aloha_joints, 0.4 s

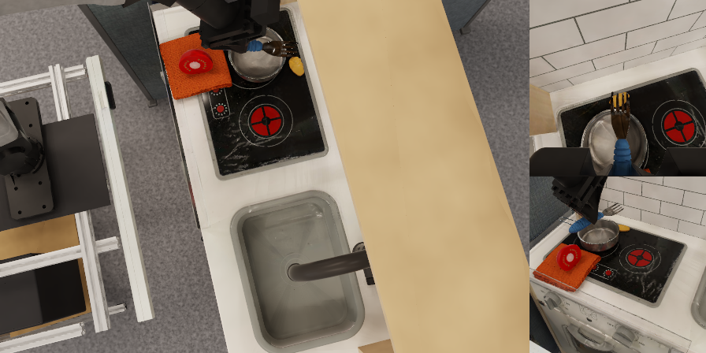R joints 17 100 71 -31 20 30, 389 81 86, 55 -18 -82, -31 -95 1, 18. Camera 350 -251 793, 4 16 -99, 97 -23 0
[0.298, 1.744, 1.231, -0.534, 0.344, 0.517, 0.24]

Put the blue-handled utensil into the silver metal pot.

[0.335, 1.808, 1.206, -0.454, 0.375, 0.554, 0.00]
